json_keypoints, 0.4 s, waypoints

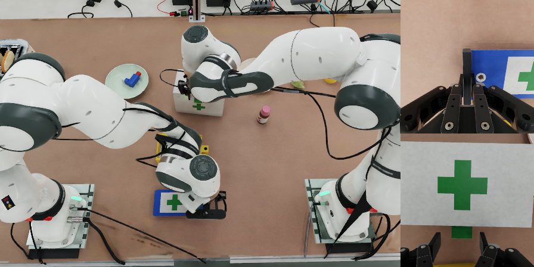R 370 5 160, 7 -1 -100, -14 -99 0, 60. L -8 -23 52, -2 -5 -100, 3 100 -5, 15. Camera -231 7 1070, 44 -1 -90, -3 -100 0
{"right": {"points": [361.6, 5.6, 279.6, 375.1, 44.3, 159.9, 364.1, -35.2, 159.8]}, "left": {"points": [-5.7, -17.0, 171.6, -7.9, -5.8, 50.9, -9.0, -40.3, 52.7]}}

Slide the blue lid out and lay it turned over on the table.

{"right": {"points": [361.0, 5.1, 280.2, 374.3, 44.3, 160.6, 363.2, -35.4, 160.3]}, "left": {"points": [-5.5, -19.8, 156.7, -6.0, -15.3, 36.3, -6.9, -35.3, 37.3]}}
